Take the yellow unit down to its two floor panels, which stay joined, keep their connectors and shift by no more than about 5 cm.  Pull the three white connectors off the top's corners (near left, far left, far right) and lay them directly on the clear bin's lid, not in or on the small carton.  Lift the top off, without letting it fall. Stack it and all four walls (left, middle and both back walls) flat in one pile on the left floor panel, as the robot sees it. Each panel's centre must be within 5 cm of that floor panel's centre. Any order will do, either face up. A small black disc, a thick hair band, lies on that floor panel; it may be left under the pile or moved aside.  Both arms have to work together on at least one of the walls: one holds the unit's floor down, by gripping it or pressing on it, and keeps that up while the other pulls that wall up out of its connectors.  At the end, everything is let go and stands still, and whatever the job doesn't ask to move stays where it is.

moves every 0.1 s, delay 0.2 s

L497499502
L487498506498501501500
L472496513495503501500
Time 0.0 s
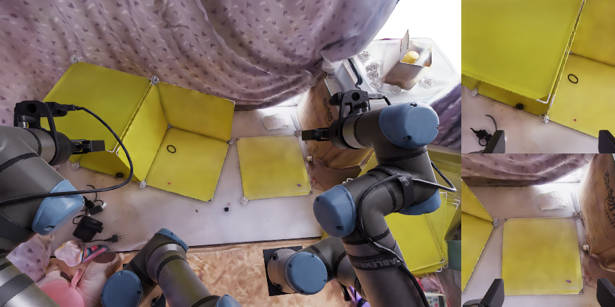C565 R580642336496589545600500508088 L414639320495588547600501509087

L455496520492505502500
L443498527491506502500
L431504532490507502500
L422510537488508501500
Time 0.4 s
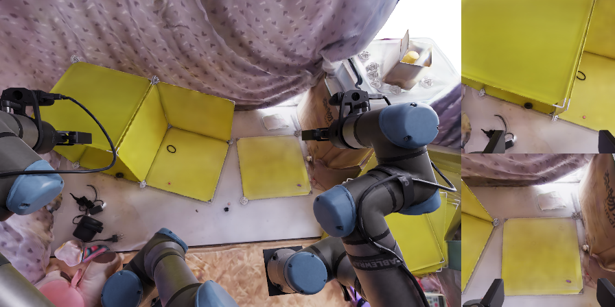C565 R580642336496589545600500508088 L403638326495591541600503505087

L415519539487509501500
L412529540487510501500
L413538538487511501500
L416545536488510500500
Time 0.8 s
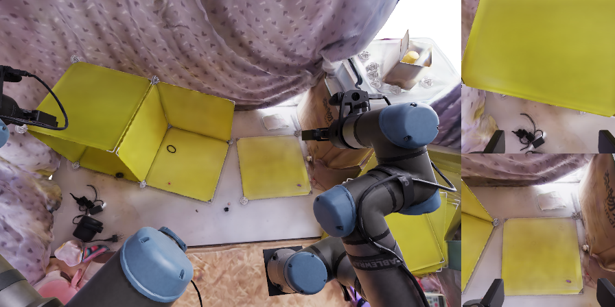C565 R580642336496589545600500508088 L375643339497596528600505494087

L423549532488510499500
L433550527490509499500
L445546522491508499500
L459538515494505499500
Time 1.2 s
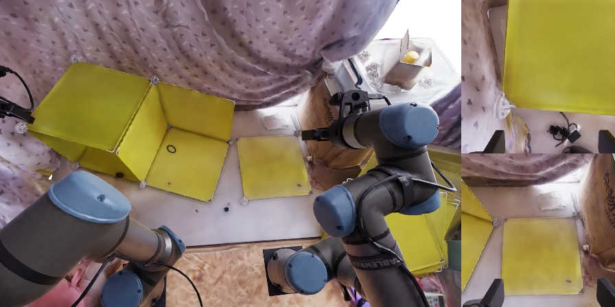C565 R580642336496589545600500508088 L345659352500599513598503480087

L474524509496503499500
L489511503
L497503501
hold
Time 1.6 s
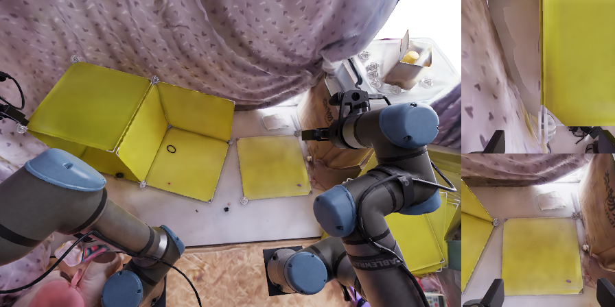C565 R580642336496589545600500508088 L332671357502600505597500474087

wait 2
R500496499502497500500
R499492498504493501500
R499486497507488501500
R499483496509485501500
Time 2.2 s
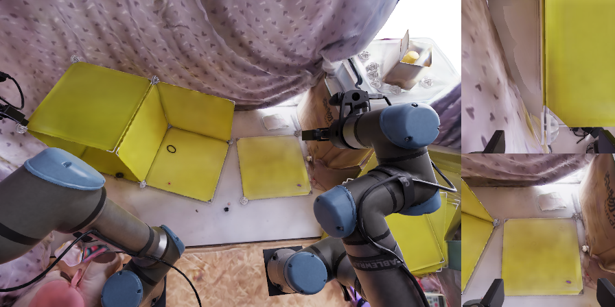C565 R579641336495589546599500510088 L331672357502600505597500474087

R499480495511483501492
R499479495511483502492
R499478495511483502489
R499478495511482502500
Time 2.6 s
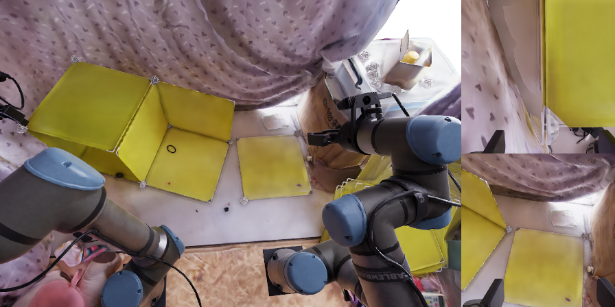C565 R579635334484583554596499529084 L331672357502600505597500474087

R499479494512482501494
R499479494511482501500
R499479494511483501494
R499478495511482502500
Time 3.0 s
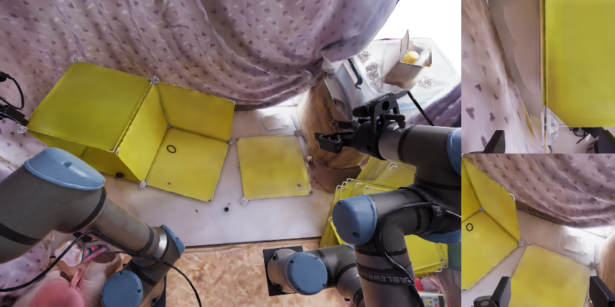C565 R578627332470574560587495549075 L331672357502600505597500474087

R499478495512482502494
R499478495511482501500
R498477495511483501494
R498478495511483501500
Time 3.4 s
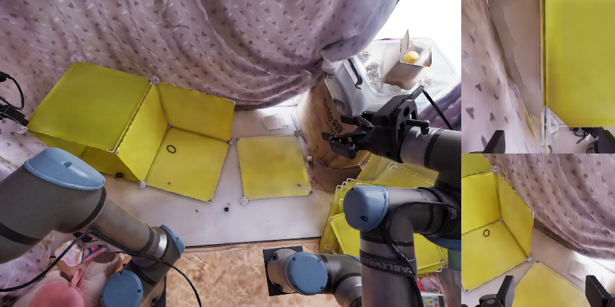C565 R578619330454564561574489567069 L331672357502600505597500474087

R499479495511483502494
R499480495510484502500
R500484496508488501500
R499488497506491501500
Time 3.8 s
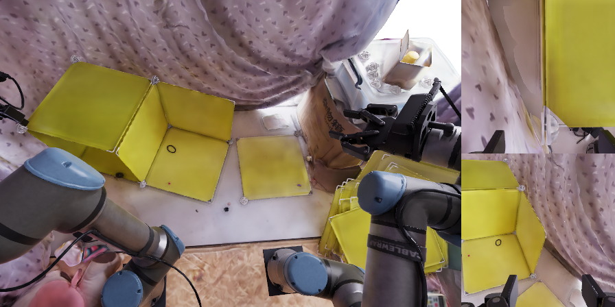C565 R577611328440555558558480579063 L331672357502600505597500474087

R500494499503495500500
R500497500
hold
hold
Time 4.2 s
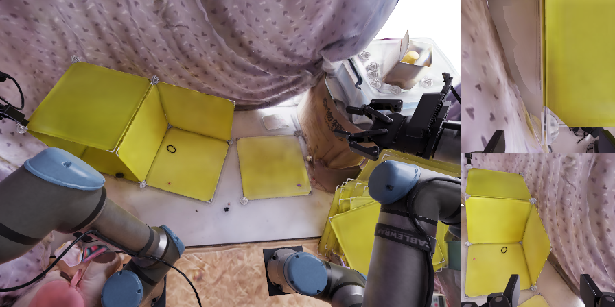C565 R577608327433551555549475583061 L331672357502600505597500474087

hold
L500505497500500500460
L499510494500500500460
L499513491500500500460
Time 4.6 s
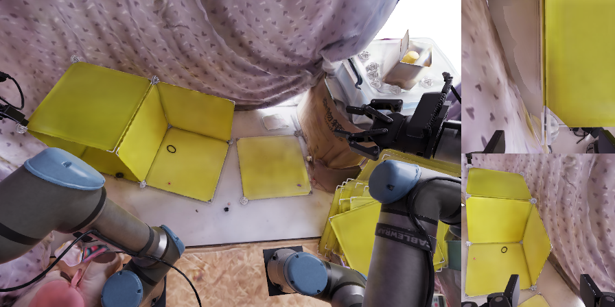C565 R577608327433551555549475583061 L331672357502600505597500474087

L499509492500500501474
L500509495500500501482
L500509498500500501491
L500507499500500500488
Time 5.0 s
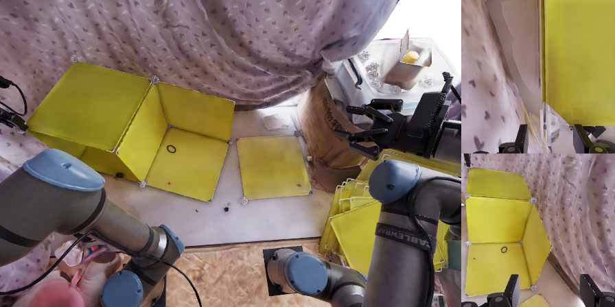C565 R577608327434551555549475583061 L331677355502600505596500474045

L500505499500500500494
L501503499500500499462
L501502500500500500467
L502499499500500499468
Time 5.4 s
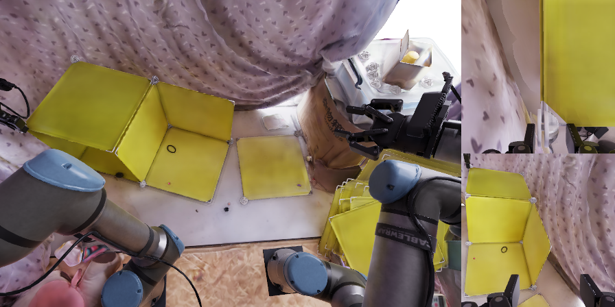C565 R577608327434551555549475583061 L331678355501600505596500474033

L501500499500500500480
L502497499500500499480
L501495499500500500480
L502488500
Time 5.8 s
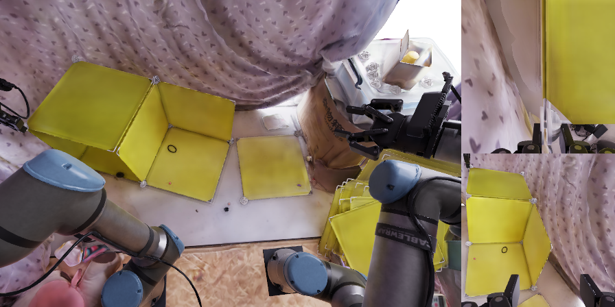C565 R577608327434551555549475583061 L331678354501600505596500474020

L502482500
L510467498
L519457495
L532453491
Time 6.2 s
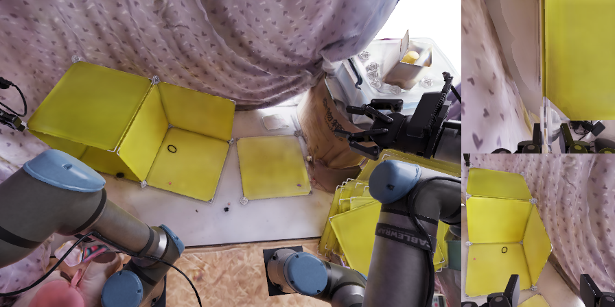C565 R577608327434551555549475583061 L332675354502600504596499474020

L540457489
L541465489
L536470490
L521483494
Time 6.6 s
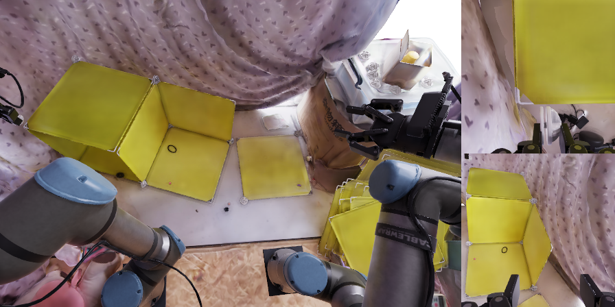C565 R577608327434551555549475583061 L343660351501600505596500474020

L510492497
hold
hold
hold
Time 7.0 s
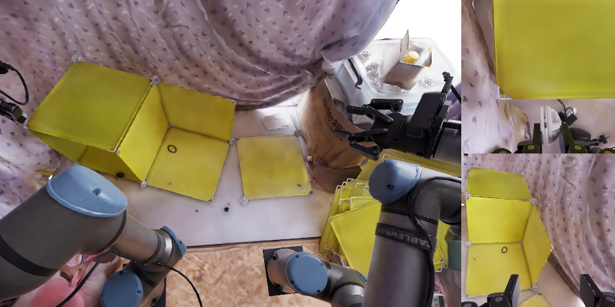C565 R577608327434551555549475583061 L350654349501600505596500474020

L507498505501501499490
L524497519503502498490
L552495538505503494490
L583492555507505491490
L612489564508507487490
L639486566508509485490
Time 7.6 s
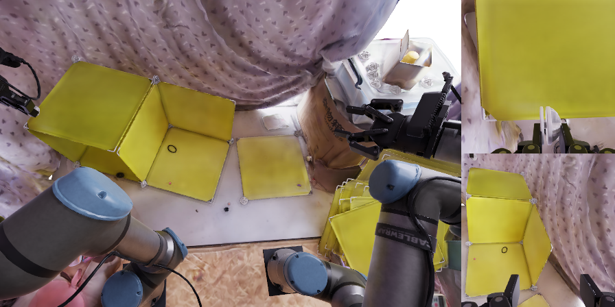C565 R577608327434551555549475583061 L362653358506599509596497471020

L596490541504506489490
L611487535503506487490
L639482529502508483490
L625483525502507486490
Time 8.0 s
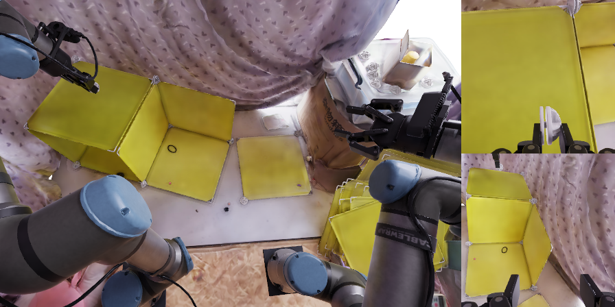C565 R577608327434551555549475583061 L403649377523596515591484462020

L630481511500508485490
L652475497498509482490
L635478496498508484490
L630475480496508484490
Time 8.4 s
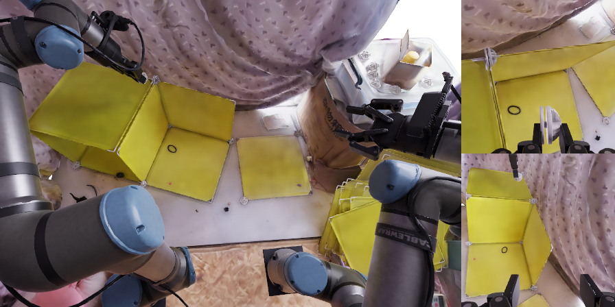C565 R577608327434551555549475583061 L451642384542590514583468453020

L642471463493509482490
L626474466494509485490
L612474456492508487490
L614470442490509487490
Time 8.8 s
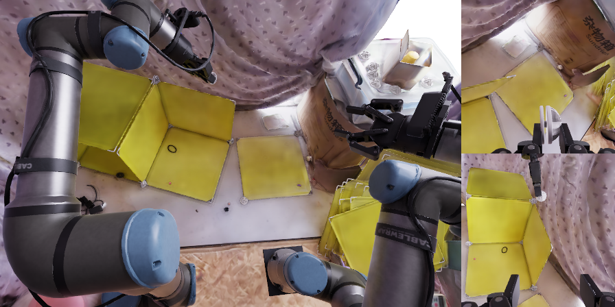C565 R577608327434551555549475583061 L505632375562578502567448447019

L601474447491508488490
L584475447491507490490
L578475442490508490490
L594469425487510489490
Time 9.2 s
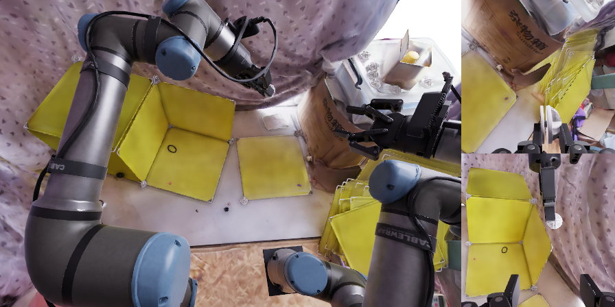C565 R577608327434551555549475583061 L541622357573568488553434447019

L565477442490507492490
L539486464494504496490
L516494484497502498490
L504498496
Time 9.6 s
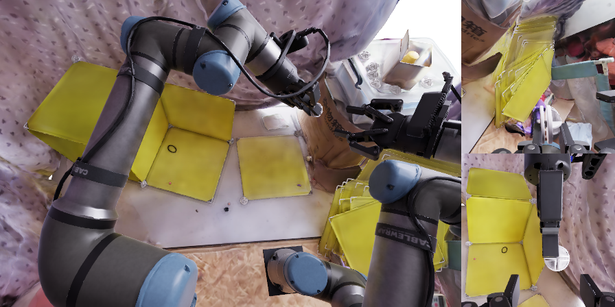C565 R577608327434551555549475583061 L568613334578557472540422452019

hold
hold
hold
hold
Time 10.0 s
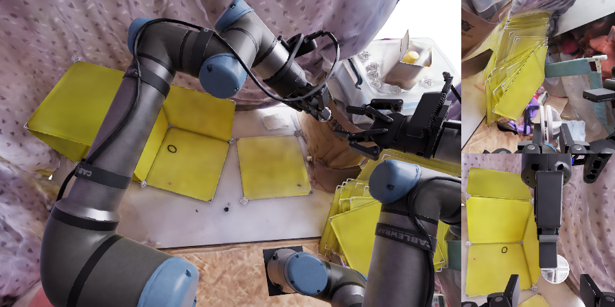C565 R577608327434551555549475583061 L571612332578555470539421453019

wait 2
R497502505
R495504510
R492507513
R492507513
R493505510
R492506509500500500492
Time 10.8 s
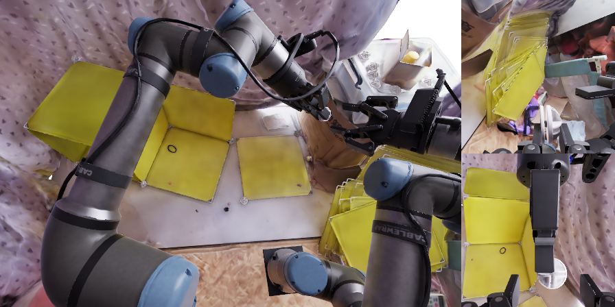C565 R575609330434551555549474583061 L571612332578555470539421453019

R491508508500500500492
R489509508500500500492
R492506506500500500491
R494505505500500500491
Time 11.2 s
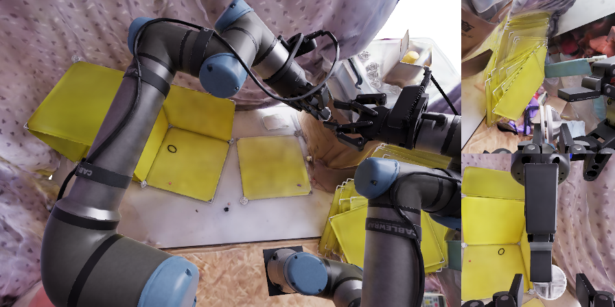C565 R572611334434551555549474583054 L571612332578555470539421453019

R497503502500500500460 L500499500
R498502501499500500460
R499500500499500500460
R500500500500500500463
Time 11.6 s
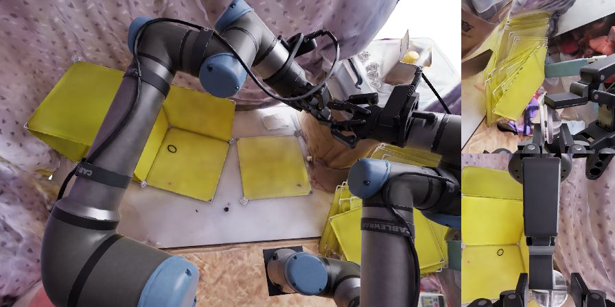C565 R570613335434551555549474583041 L571612332578555470539421453019

R500499500500500500463 L500500499500500500517
R500499500500500500463 L500500499500500500517
R500498500 L499498500500500500527
R500500500500500500465 L500500500500500500520
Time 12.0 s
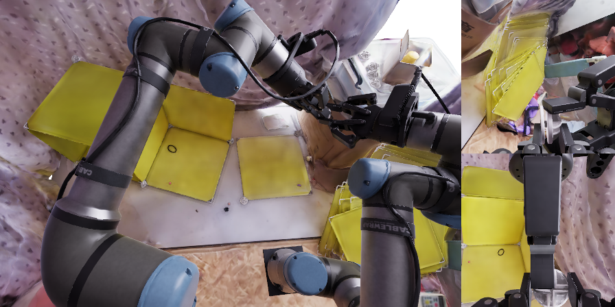C565 R570612335434551555549475583036 L571612332578555471539421453022

R500500500500500500466 L500500500500500500509
R500500501500500500466
hold
hold
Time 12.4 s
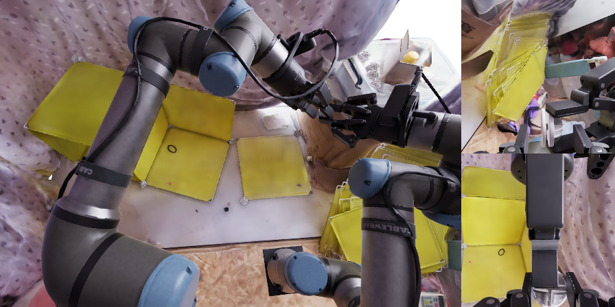C565 R570612335434551555550475583035 L571612333578555470539420453046

hold
L498498501
L497497503
L491492506
L487489507
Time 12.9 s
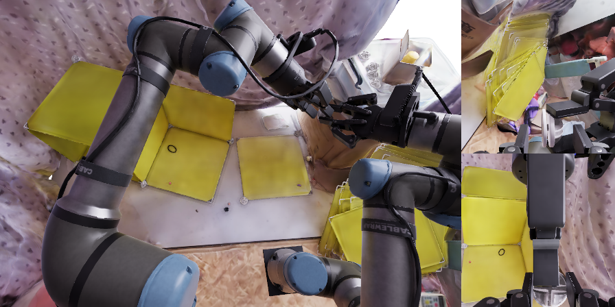C565 R570612335434551555550475583035 L570612333578555470539420453046

L482484508
L481482508
L484485506
L489489504
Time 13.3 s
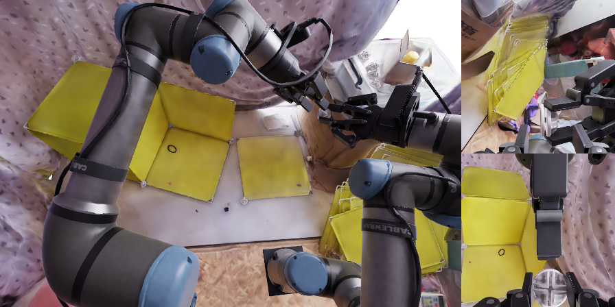C565 R570612335434551555550475583035 L565607335578555470539420453046

L495496502
L498498501
hold
hold
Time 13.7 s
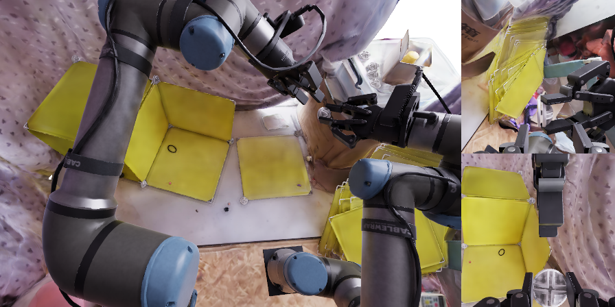C565 R570612335434551555550475583035 L562603337578555471539420453046

hold
L493504511502499501500
L470515540506496504500
L434530580511492508500
L393543614516488512500
L420531581511491509500
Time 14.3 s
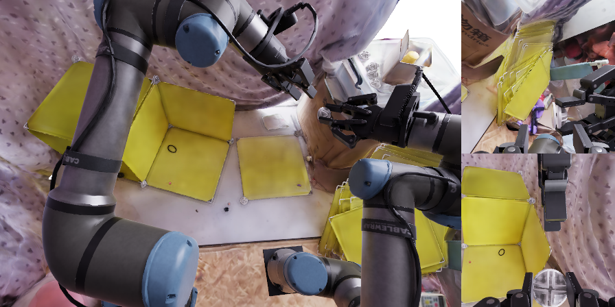C565 R570612335434551555550475583035 L555607345577559475542424451046

L395536587512489512500
L357543596513487516500
L370537585512489514500
L357537570510489515500
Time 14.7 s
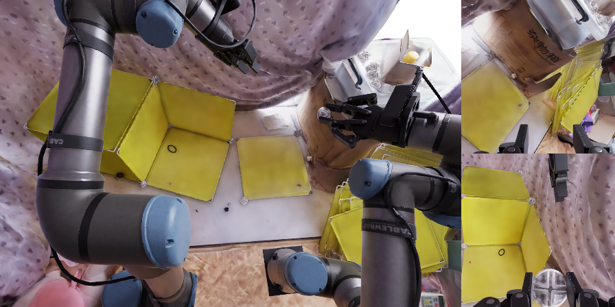C565 R570612335434551555550475583035 L519620379570572496559440447046

L332540562509487519500
L350535553508488516500
L359530533505489515500
L359528520504489515500
